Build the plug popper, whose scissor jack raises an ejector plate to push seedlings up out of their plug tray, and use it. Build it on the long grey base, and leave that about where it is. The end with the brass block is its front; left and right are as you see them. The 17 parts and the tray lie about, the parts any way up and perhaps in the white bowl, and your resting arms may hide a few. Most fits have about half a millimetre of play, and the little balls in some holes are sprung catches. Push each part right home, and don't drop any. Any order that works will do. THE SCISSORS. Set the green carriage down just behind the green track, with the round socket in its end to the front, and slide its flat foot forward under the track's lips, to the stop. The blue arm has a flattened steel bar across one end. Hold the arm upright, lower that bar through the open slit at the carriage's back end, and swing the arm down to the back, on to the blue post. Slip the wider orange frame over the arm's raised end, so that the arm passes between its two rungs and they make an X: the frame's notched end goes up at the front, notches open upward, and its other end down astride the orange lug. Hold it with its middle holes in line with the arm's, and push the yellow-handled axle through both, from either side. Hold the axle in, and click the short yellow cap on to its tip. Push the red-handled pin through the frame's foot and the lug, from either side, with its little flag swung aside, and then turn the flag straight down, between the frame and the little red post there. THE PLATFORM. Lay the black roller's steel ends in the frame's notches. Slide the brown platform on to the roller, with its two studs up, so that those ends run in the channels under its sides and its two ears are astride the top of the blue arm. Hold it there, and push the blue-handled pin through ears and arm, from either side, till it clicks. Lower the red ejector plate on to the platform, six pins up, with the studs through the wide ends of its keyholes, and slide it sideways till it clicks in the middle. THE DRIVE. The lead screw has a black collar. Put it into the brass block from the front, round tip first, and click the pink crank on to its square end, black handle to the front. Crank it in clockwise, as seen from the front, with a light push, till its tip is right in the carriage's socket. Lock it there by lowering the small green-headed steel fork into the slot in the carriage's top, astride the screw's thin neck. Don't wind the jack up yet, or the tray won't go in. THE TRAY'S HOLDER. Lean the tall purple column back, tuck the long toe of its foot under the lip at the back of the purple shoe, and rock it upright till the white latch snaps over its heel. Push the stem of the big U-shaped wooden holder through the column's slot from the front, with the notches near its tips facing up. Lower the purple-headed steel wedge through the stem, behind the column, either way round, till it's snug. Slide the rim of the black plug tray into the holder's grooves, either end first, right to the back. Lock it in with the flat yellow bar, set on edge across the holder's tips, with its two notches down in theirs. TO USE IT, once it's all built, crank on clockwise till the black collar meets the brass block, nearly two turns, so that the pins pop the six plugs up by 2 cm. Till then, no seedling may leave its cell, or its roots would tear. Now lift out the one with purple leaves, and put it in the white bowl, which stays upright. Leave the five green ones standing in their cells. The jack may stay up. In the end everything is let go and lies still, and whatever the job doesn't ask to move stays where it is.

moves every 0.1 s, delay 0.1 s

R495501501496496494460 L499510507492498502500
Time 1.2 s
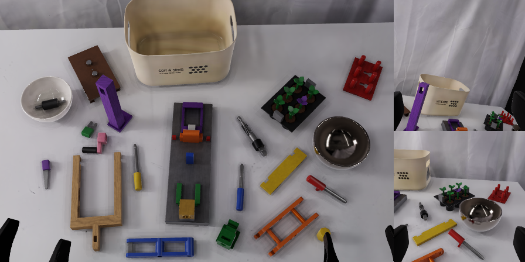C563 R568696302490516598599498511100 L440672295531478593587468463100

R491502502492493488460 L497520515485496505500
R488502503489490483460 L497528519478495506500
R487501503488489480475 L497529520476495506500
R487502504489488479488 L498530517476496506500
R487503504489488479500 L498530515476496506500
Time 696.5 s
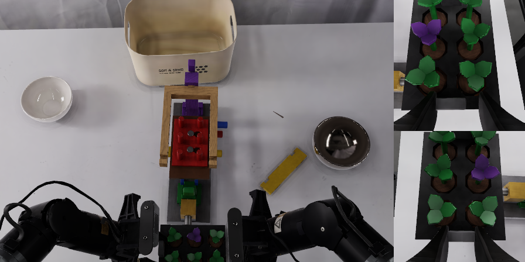C563 R513702296446584502500497600023 L485704295563578499499500400038

L502501502
L501501502
L501501502
L501501502
L501501503
L501501503
L501501502
L501500502
L501501502
L501501502
L501500502
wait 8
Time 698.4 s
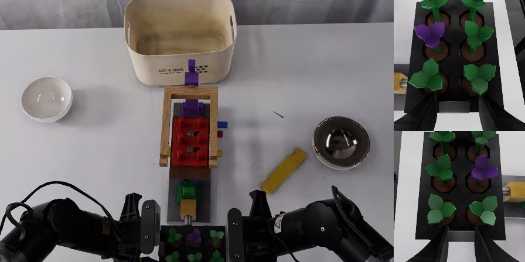C563 R513702296446584502500498600024 L485704295563577500500500400038

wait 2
L499498501
L498496502
L498496502
L498496502
L498497502
L498497502
L499497501
L499497501
L499496501
L499496501
L499497501
L499497501
L499497501
L499497501
L499497501
L499497501
L498497500
L498498500
L499498499
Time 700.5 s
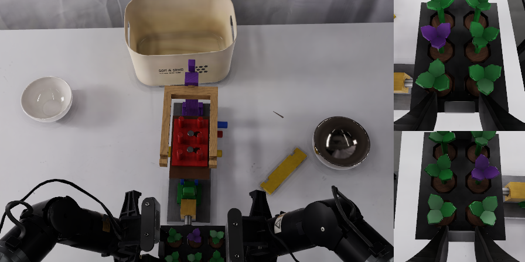C563 R513702296446584502500498600024 L485704296563578501500501400038

L500498498
L500498498
L500498498
L500498498
L500498498
L500498498
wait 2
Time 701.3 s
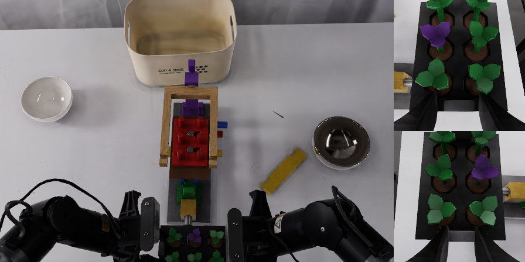C563 R513702296446584502500498600024 L485703296563578500500500400038

hold
hold
hold
hold
L500500500501500501462
L500500500501500501462
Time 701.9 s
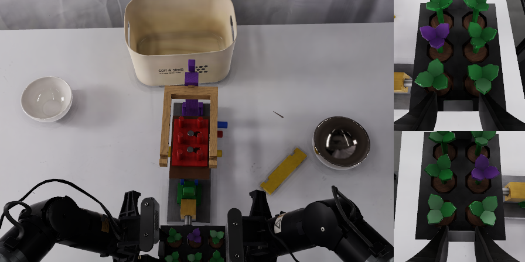C563 R513702296446584502500498600024 L485703296563578500500501400031

L500500501501500500477
L500501501500500500478
L500501501500500500478
L500501501501500500478
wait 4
R500501500499500500517
R500501500500500500517
R500501500500500500514
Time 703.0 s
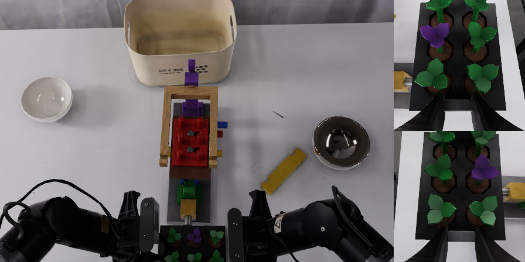C563 R512702296446584502500497600031 L485703296563578501500501400024

hold
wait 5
R509488499
R518475498
R516477498
R511487497
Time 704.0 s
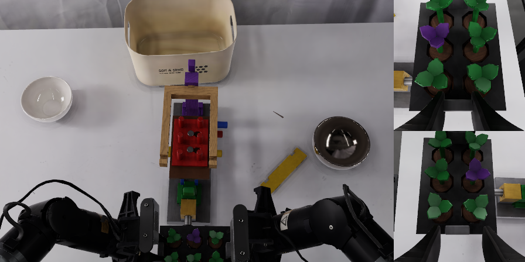C563 R514697296444583503500496600039 L484703296563578501500501400024

R506497497
R504500499
R504500499
R504500500
R504500500
R504500500
R503500500
R503500499
R503500499
R502499499
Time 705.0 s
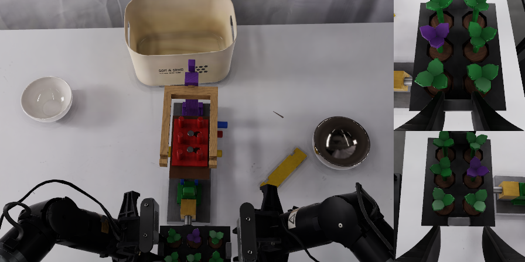C563 R516696296445583503500497600039 L485703296563578501500501400024

R502499499
R502499499
R502500499
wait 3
R506495503498505503500 L500498499500492500490
R510490507498510507500 L500496497500484500490
R510491510497514511500 L501494497499477499490
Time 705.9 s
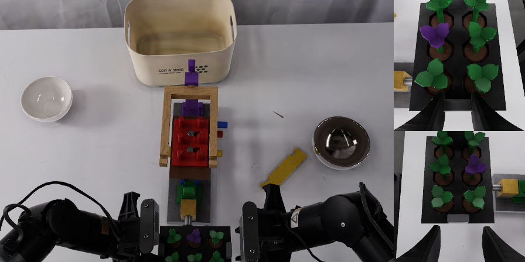C563 R518695297444583504503497600039 L485703295563578503503501400024

R508495510497516514500 L500493499499475499490
R506499511497517515500 L500493501500474500490
R506499512497518515500 L500493503500474500490
R506498516499519515500 L501492504501473499490
R506498518500520515500 L502492505501473499490
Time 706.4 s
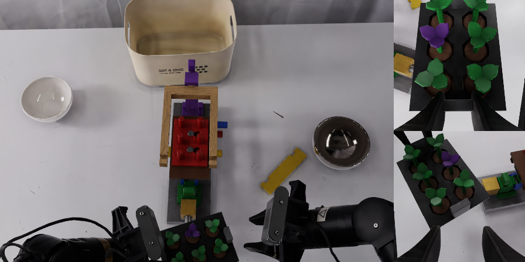C563 R522693301433573514525505597039 L486701293558578522535500406024

R507498518500520515500 L503491506502473498490
R508498519500520515500 L504490508502473498490
R509498519500520515500 L506488509503473497490
R509498520500520515500 L507486510503473497490
R510498521500520515500 L508486511503473497490
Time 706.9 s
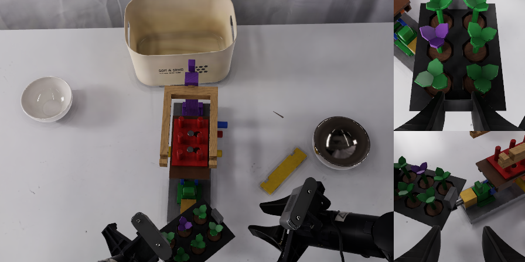C563 R525692307426559532548514586039 L486700292545580540566500425024

R511498521500521514500 L507488511503474498490
R512498522500521514500 L507489512503474498490
R513499521500520513500 L508489511503475499490
R510499516500515510500 L506490510503482499490
R506500509500509505500 L506490511503482499490
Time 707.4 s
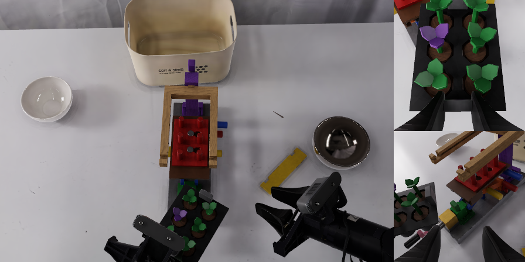C563 R529691315428546551566525571039 L489698294529579554588500452024

R503501504500504502500 L506490511503480499490
R502502502 L508490512503477499490
R501503501 L507490512504478499490
R501503501 L506491512504482500490
R501503501 L505491512504483500490
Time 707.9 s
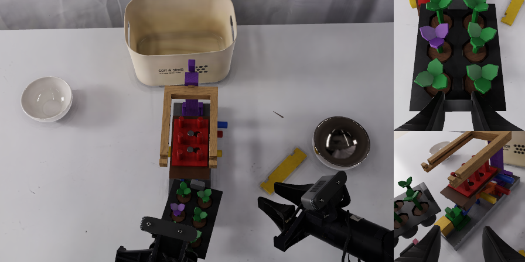C563 R530690317429544555568527568039 L492697296515579559597499477024

R501503501 L505491512504483500490
R502503501 L505490512504483500490
R502503501 L503491510504488500490
R501503500 L501492508504494500490
R500502500 L499493507504497500490
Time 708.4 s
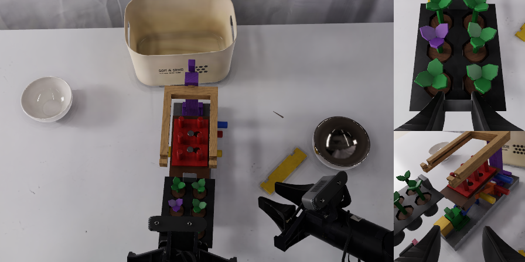C563 R530691317429544555569527567039 L494696298503579561600500496024

R500502500 L500494506504498500490
L500494506504499501490
L500493506504499501490
L500493507504499501490
L500493507504499500490
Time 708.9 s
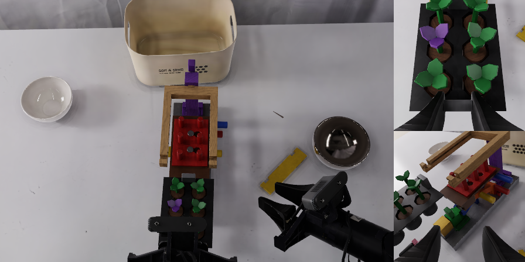C563 R530691317429544555569527567039 L494696297502579561600500497024

L500493507504499500490
L500493507504499500490
L500493507504499500490
L500493507504499500490
L500493507504499500490
L500494506504499501490
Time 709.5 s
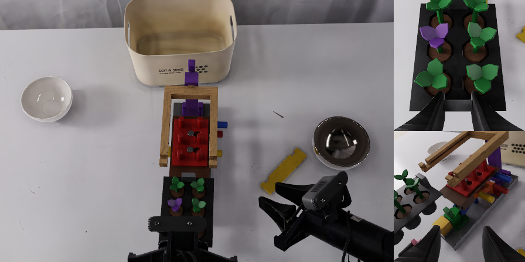C563 R530691317429544556569527567039 L494696298502579562600499497024

L499496504
L499498502
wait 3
L500499504
L500499507
L500500509
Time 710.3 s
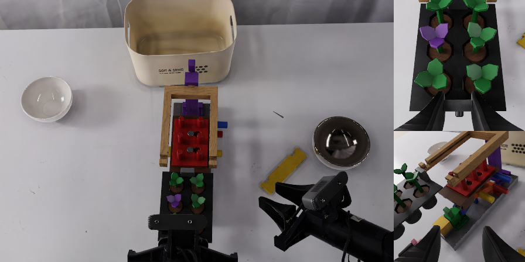C563 R530691317429544556569527567039 L494695299501577564600500498024

L500500509
L501500507
L502499505
L503499503
L503500502
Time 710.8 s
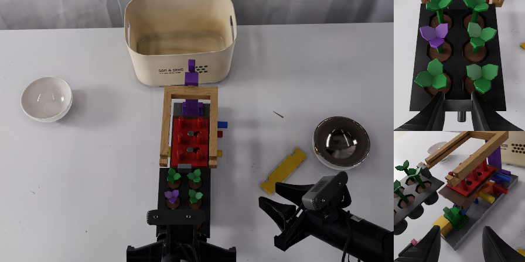C563 R530691317429544556569527567039 L493694301500577564600501499024

L503500502
L503500502
L503500502
L503500502
L502500502
L502499502
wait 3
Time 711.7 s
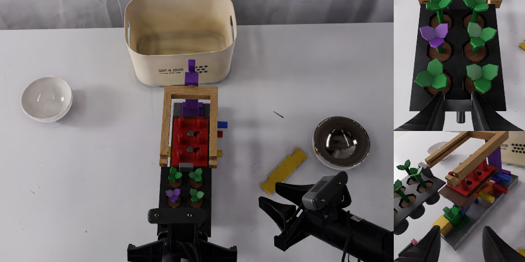C563 R530691317429544556569527567039 L494694302500577564600501499024

hold
hold
hold
hold
L501500500
L502500500
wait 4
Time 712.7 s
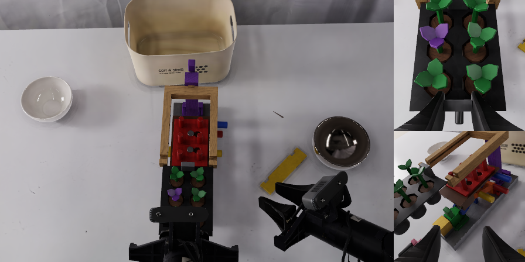C563 R530691317429544556569527567039 L494694302501577564600501498024

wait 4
L500500501
L500500502
L500500504
L500500505
L500500505
L500500504
L500500504
